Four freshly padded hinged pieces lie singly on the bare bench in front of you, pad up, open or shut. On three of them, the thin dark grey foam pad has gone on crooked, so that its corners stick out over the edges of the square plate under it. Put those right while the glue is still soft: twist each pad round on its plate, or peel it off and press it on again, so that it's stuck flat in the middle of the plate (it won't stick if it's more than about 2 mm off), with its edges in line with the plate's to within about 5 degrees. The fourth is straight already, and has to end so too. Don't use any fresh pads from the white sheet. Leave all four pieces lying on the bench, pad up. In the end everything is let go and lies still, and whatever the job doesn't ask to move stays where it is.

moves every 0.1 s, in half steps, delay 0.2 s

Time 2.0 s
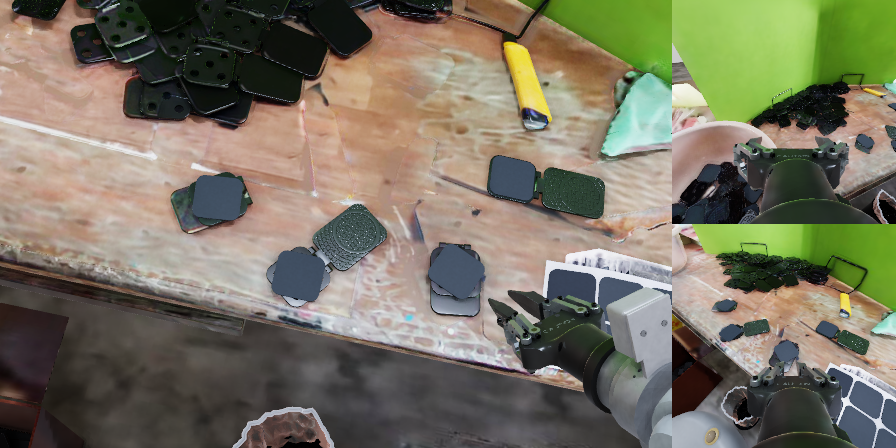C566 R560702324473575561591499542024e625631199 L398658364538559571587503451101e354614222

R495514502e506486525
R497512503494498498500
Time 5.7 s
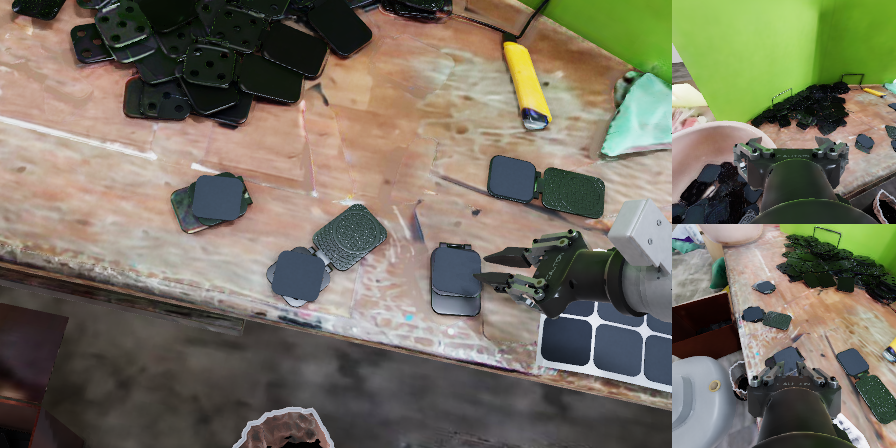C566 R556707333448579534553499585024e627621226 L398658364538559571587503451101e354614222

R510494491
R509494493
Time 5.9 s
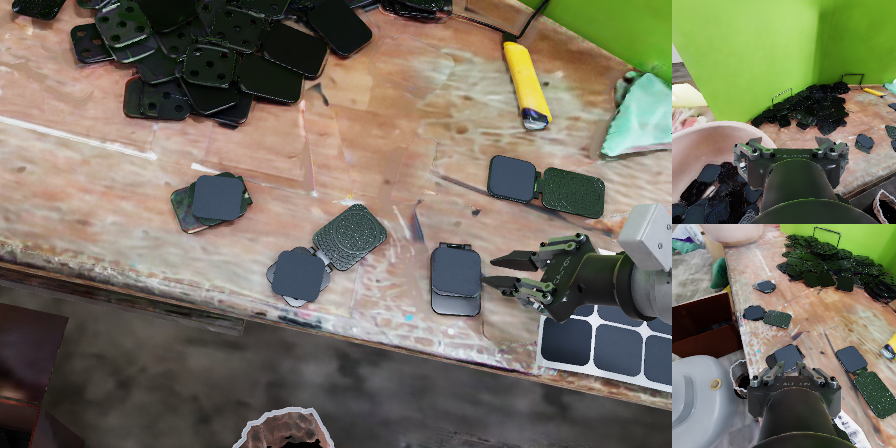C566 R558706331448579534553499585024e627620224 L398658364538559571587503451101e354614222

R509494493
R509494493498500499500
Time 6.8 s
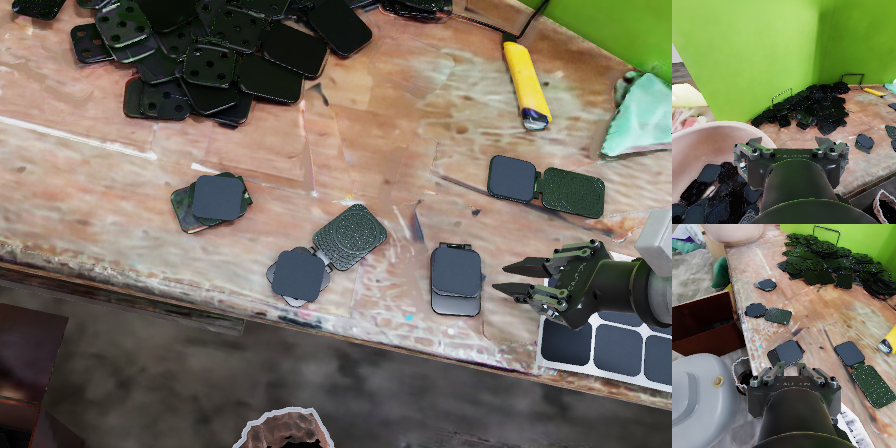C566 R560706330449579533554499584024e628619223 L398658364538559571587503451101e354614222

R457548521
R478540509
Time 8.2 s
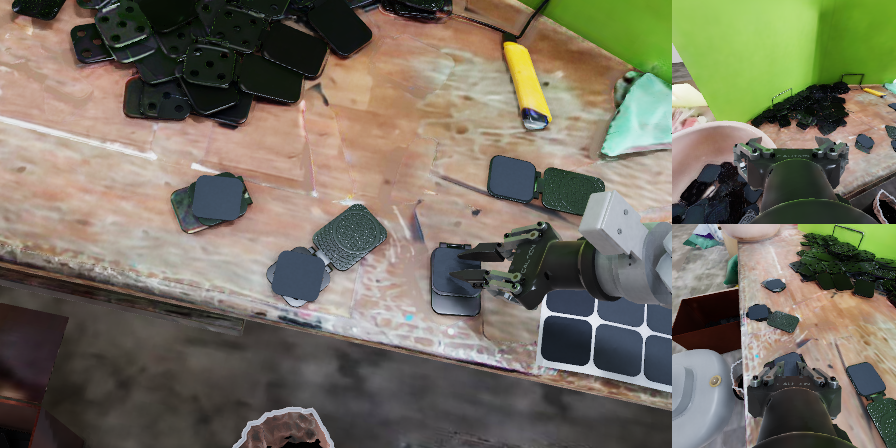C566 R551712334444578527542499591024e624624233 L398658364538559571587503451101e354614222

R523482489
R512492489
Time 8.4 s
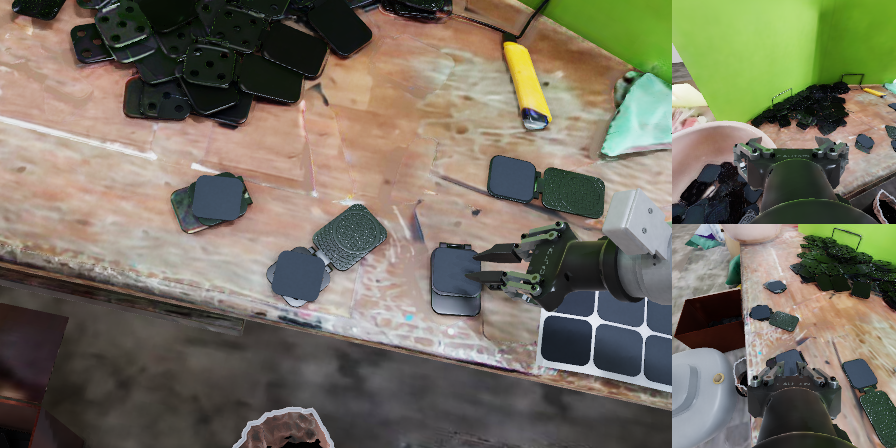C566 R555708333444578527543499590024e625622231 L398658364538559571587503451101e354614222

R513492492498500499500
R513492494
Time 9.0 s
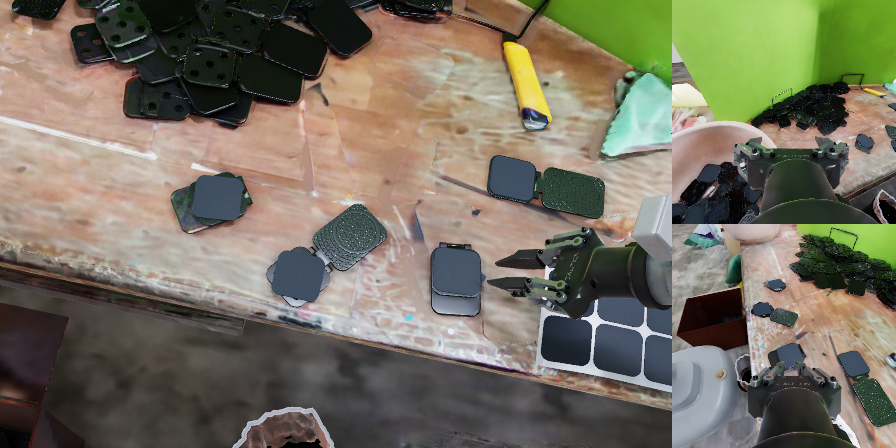C566 R560705330445579527543499590024e627619227 L398658364538559571587503451101e354614222

hold
hold
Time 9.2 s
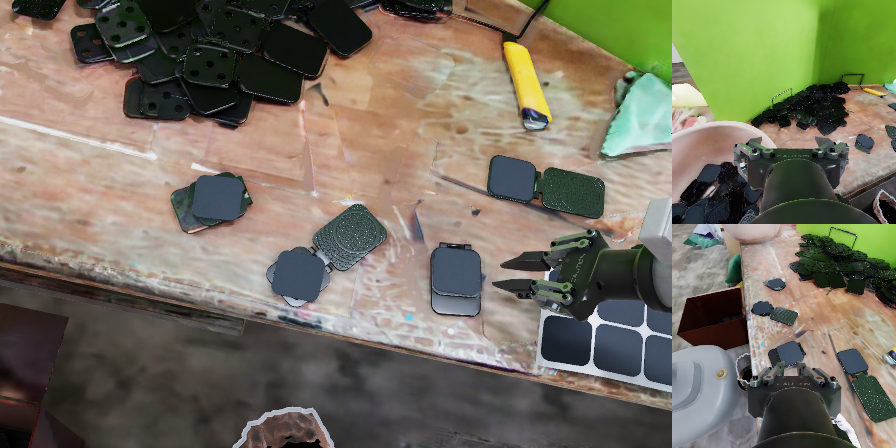C566 R561705330445579527543499590024e627619226 L398658364538559571587503451101e354614222

hold
hold
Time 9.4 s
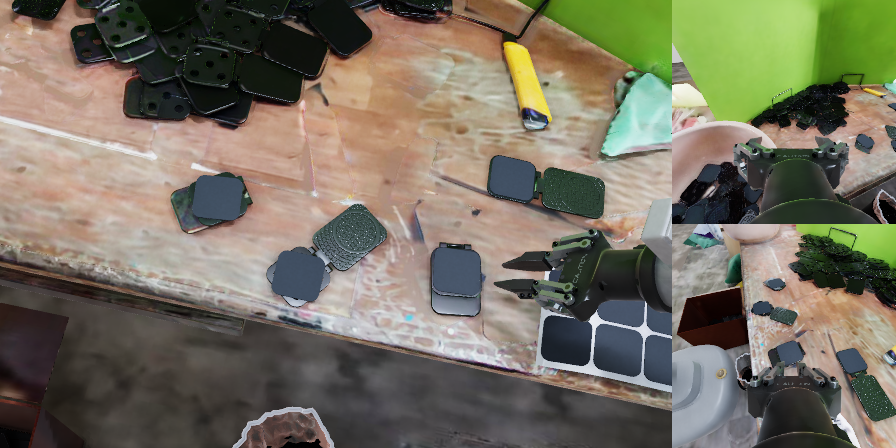C566 R561705330445579527543499590024e627619226 L398658364538559571587503451101e354614222

R468498499500496500500
R439496500500494500500
R418492499500490500500
R448494499500494500500
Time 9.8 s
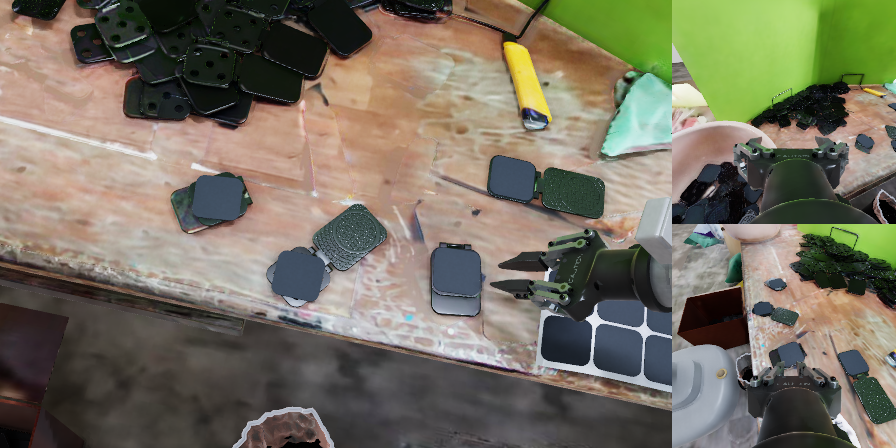C566 R558705330445579527542499591024e627619227 L398658364538559571587503451101e354614222

R449498499500494500500
R439502500500494500500
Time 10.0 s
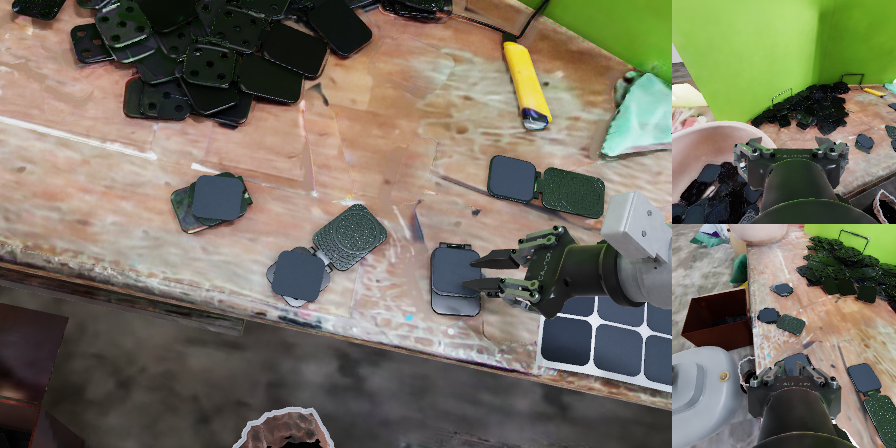C566 R550704329444579525539499592024e626620230 L398658364538559571587503451101e354614222

R420502497499490502500
R451502495
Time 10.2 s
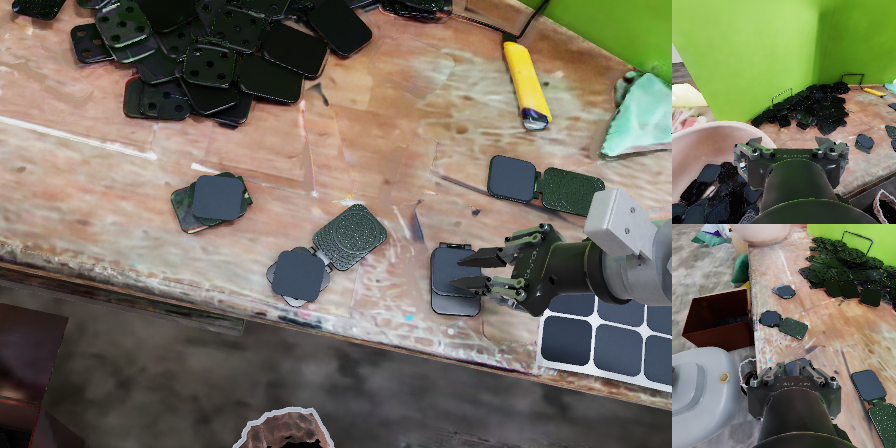C566 R548704329444579524539499592024e626621231 L398658364538559571587503451101e354614222

R452506498500496500500
R441510498500494500500
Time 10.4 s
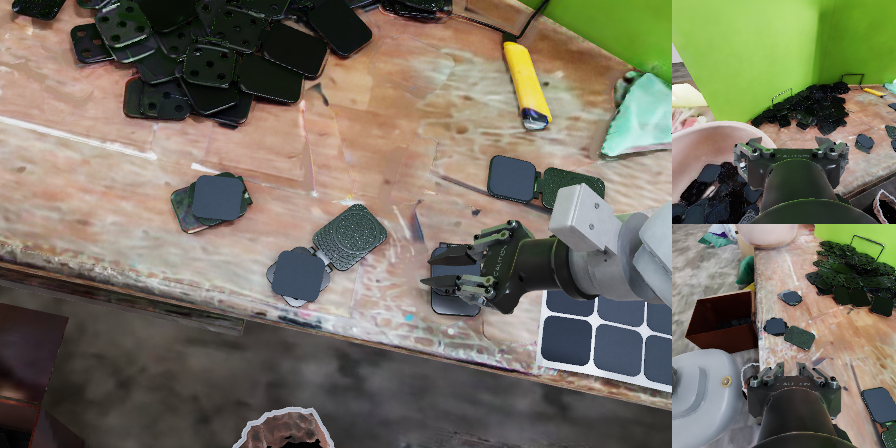C566 R539704329443579522535499594024e624623235 L398658364538559571587503451101e354614222

R424512492500490500500
R453512496
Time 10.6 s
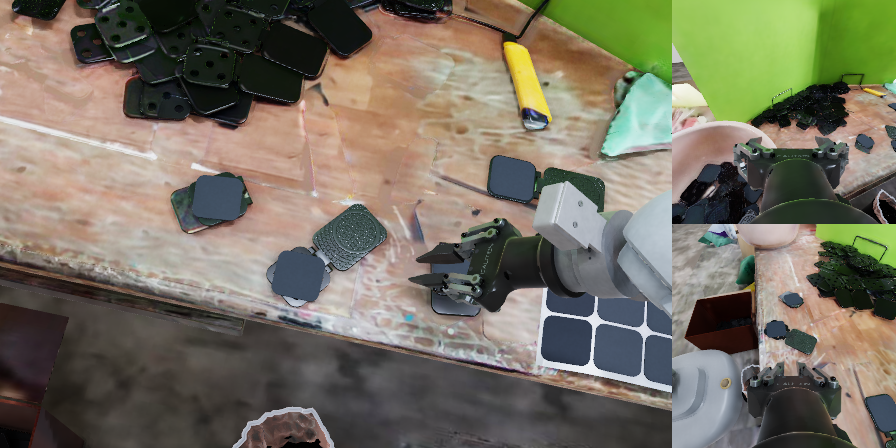C566 R537704330443579523535499594024e623623236 L398658364538559571587503451101e354614222

R461510495500496500500
R463512496498496499500
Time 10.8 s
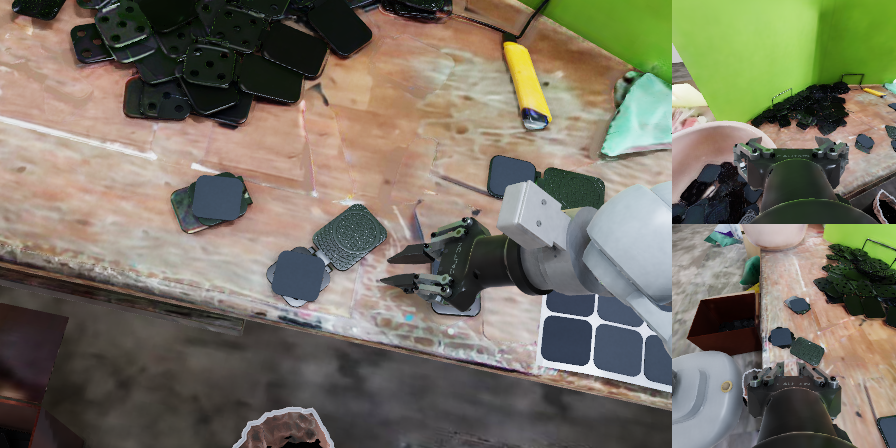C566 R528705329442579520532499595024e621625240 L398658364538559571587503451101e354614222

R461512495
R469510498500496500500
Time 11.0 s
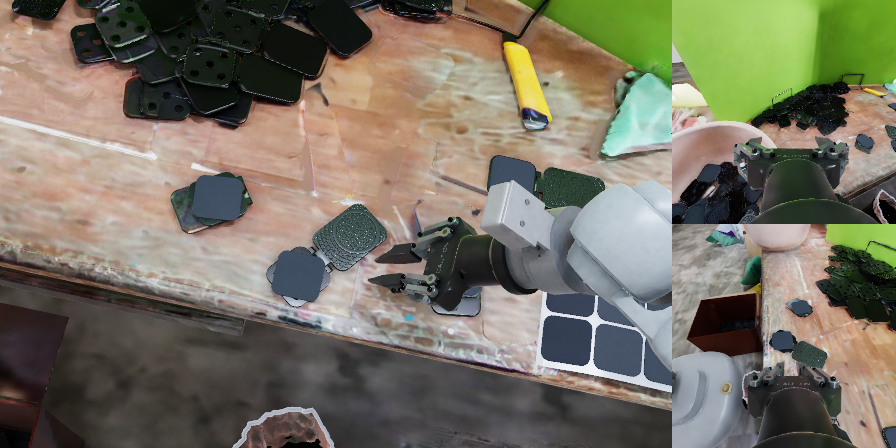C566 R525706329442579520531498595024e620626242 L398658364538559571587503451101e354614222

R480508497
R482510496
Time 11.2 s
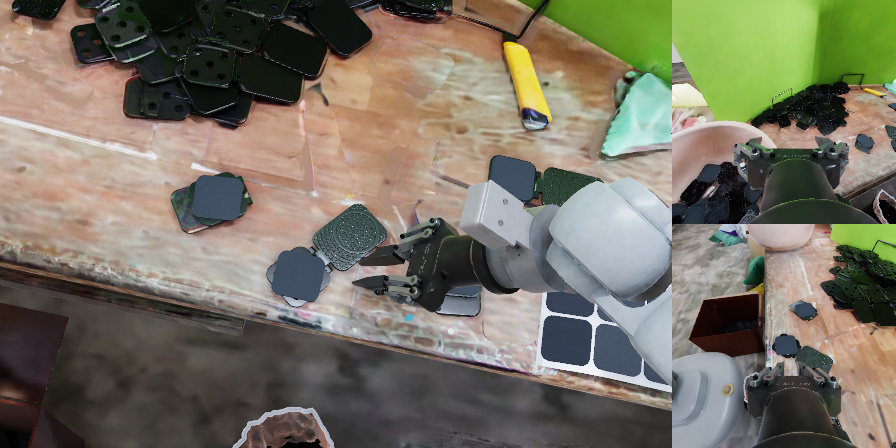C566 R521707329442579519529499596024e619627244 L398658364538559571587503451101e354614222

R482508496
R482508496497498501500e494490517
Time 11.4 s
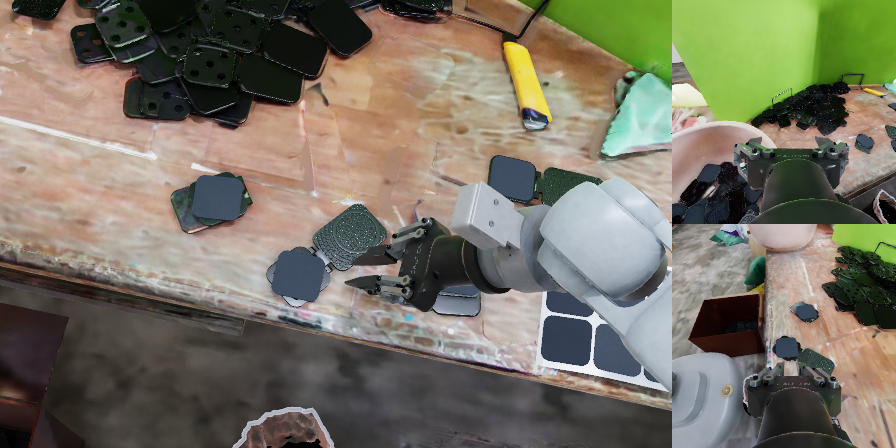C566 R519707329442579519529498596024e618628245 L398658364538559571587503451101e354614222

R482508496e496486518
R487506502501498498500
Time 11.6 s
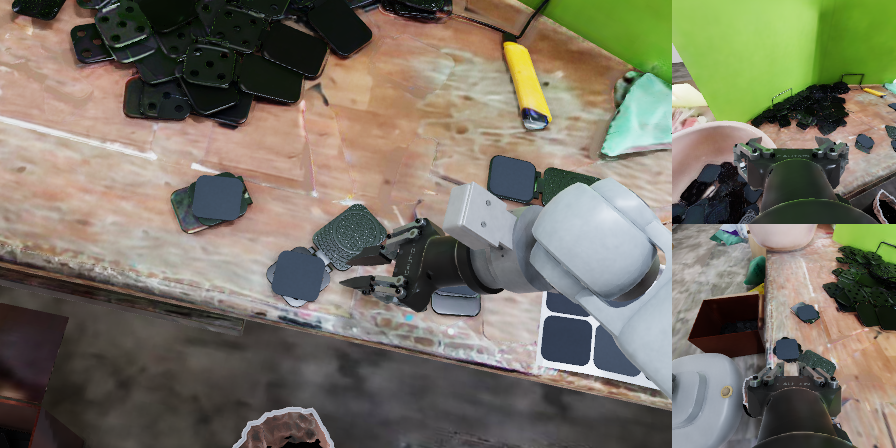C566 R518707329442579519529498596024e618628246 L398658364538559571587503451101e354614222

R492504499
R496502499
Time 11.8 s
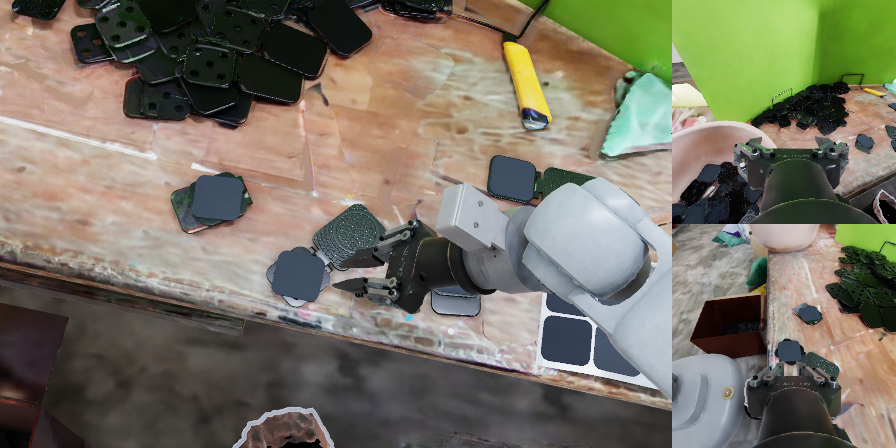C566 R516708328441579518528499596024e618627248 L398658364538559571587503451101e354614222

hold
hold
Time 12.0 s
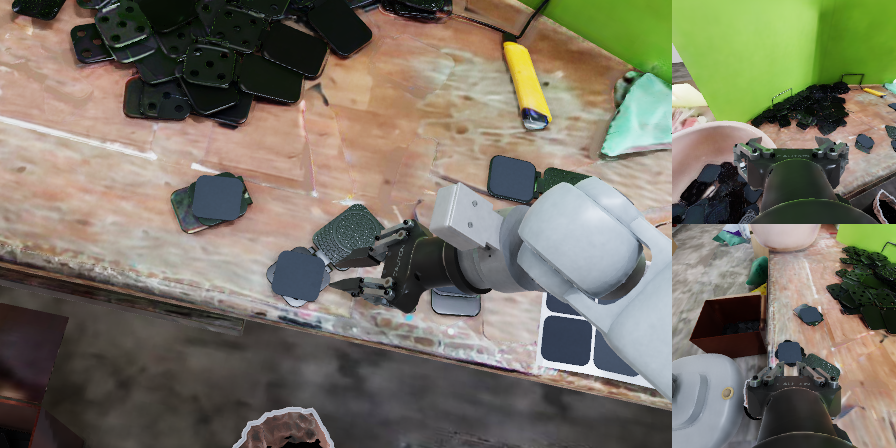C566 R515708328441579518527499596024e617627248 L398658364538559571587503451101e354614222

hold
R476510507
R453516513
R447528511497498501500
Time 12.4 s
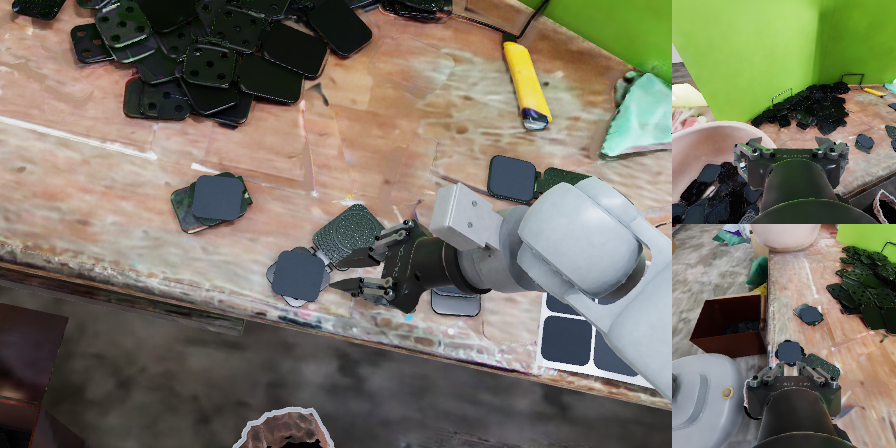C566 R515708328441579518527499596024e617627248 L398658364538559571587503451101e354614222

R458538511
R480532508
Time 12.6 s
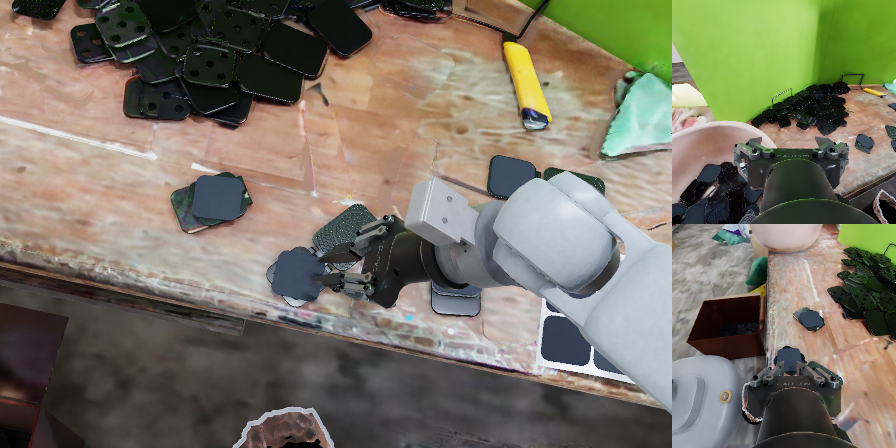C566 R510709330441579518527498596024e615628252 L398658364538559571587503451101e354614222

R495520502e493494513
R506514502e502484507
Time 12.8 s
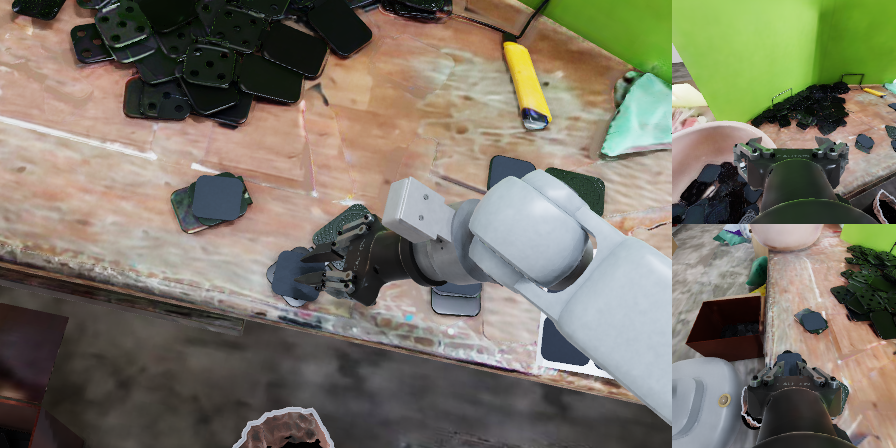C566 R506713331441579517526499596024e612631255 L398658364538559571587503451101e354614222

R506512500
R503508497500512500500
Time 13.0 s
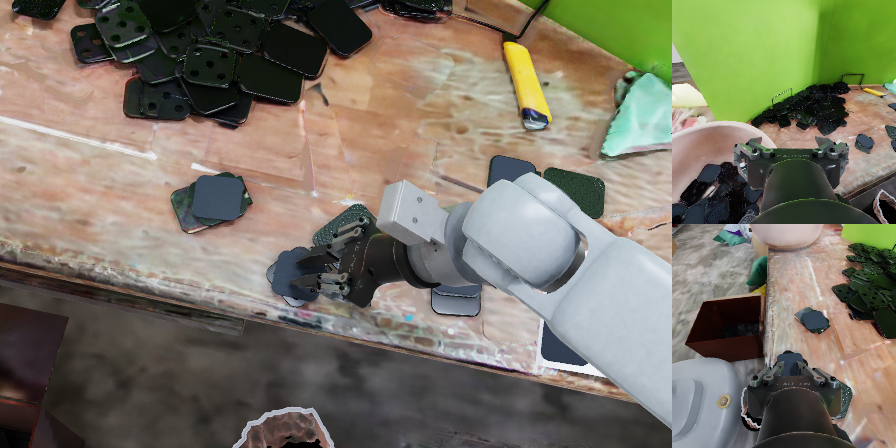C566 R505715331441579517526500596024e611631256 L398658364538559571587503451101e354614222

R500506494498522499500
R498506487498528499500
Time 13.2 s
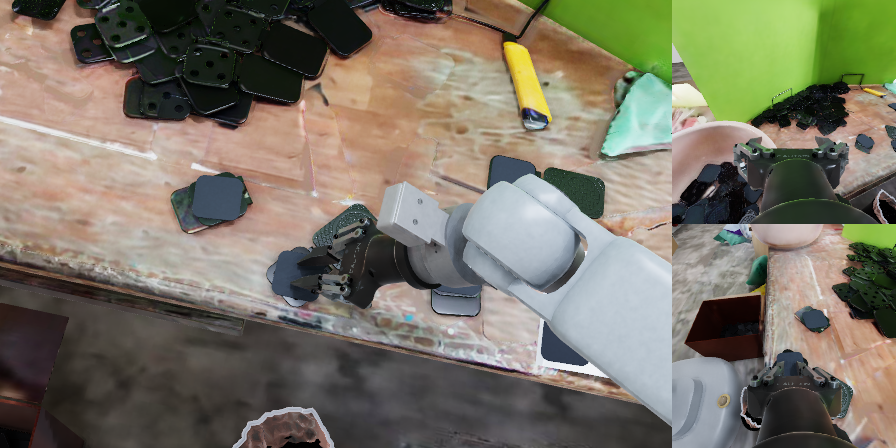C566 R505715331441579517526499597024e611630257 L398658364538559571587503451101e354614222

R496506486497532501500e512506479
R496506488497534501500e510504482
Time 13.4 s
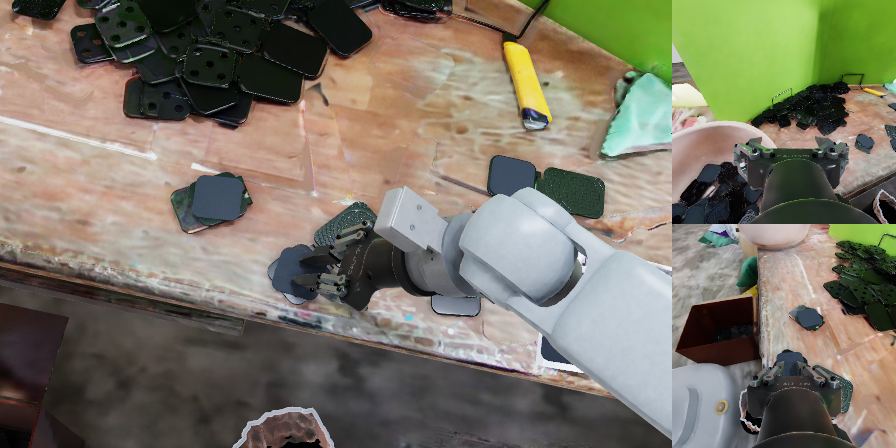C566 R506716332443579522534499594024e612631255 L398658364538559571587503451101e354614222

R498506487498534499500
R496506488498534499500
